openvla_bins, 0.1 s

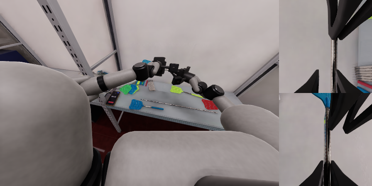R 216 -148 524, -63 -52 58, 2 -76 -65, 9. L 157 -166 516, 60 -18 78, -11 95 30, 20. Base. Camera 530, -1 -70 -72

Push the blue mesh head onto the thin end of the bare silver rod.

128 128 128 128 128 128 0 128 128 128 126 145 134 55 128 128 128
